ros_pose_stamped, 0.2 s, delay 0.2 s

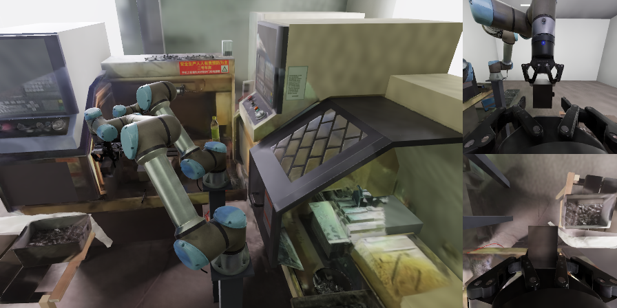R -560 319 468, 0 17 -99, -100 0 0, 52. L -559 399 481, 0 -98 -17, -100 0 0, 83. Camera -108 -1063 1223, 13 88 -47, 99 -14 0
right_pose: {position: {x: -0.5605, y: 0.3191, z: 0.4681}, orientation: {x: -0.704, y: 0.705, z: 0.058, w: 0.060}}
right_gripper: {position: 0.0524}
left_pose: {position: {x: -0.5595, y: 0.3990, z: 0.4814}, orientation: {x: 0.542, y: -0.541, z: 0.456, w: 0.454}}
left_gripper: {position: 0.0832}

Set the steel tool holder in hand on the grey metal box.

right_pose: {position: {x: -0.5632, y: 0.3202, z: 0.4741}, orientation: {x: -0.704, y: 0.705, z: 0.064, w: 0.062}}
right_gripper: {position: 0.0121}
left_pose: {position: {x: -0.5595, y: 0.3830, z: 0.4804}, orientation: {x: 0.542, y: -0.542, z: 0.455, w: 0.454}}
left_gripper: {position: 0.0836}
